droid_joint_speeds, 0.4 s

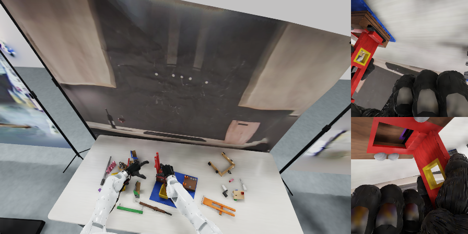R joints -68 -87 45 -70 -50 19 -3, 535 97 87, 17 81 -57, -98 19 -1, 42, tips -12 -113 187, -13 -171 185, -4 -125 121, 9 -127 110, 20 -126 100. L joints 76 -58 -76 -71 41 -30 -11, 522 217 90, 0 -84 -55, 100 0 -1, 94, tips -38 82 190, -36 203 190, 1 125 124, 13 124 111, 23 124 101. Camera -57 -39 1274, 71 3 -71, 5 -100 1

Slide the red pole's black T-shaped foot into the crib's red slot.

[-0.01, 0.02, 0.00, -0.03, 0.00, 0.00, 0.01, 1.00, 0.000, 0.000, 0.000, 0.000, 0.000, 0.000, 0.000, 0.000, 0.000, 0.000, 0.000, 0.000, 0.000, 0.000, 0.000, 0.00, 0.00, 0.00, 0.00, 0.00, 0.00, 0.00, 0.00, 0.000, 0.000, 0.000, 0.000, 0.000, 0.000, 0.000, 0.000, 0.000, 0.000, 0.000, 0.000, 0.000, 0.000, 0.000]
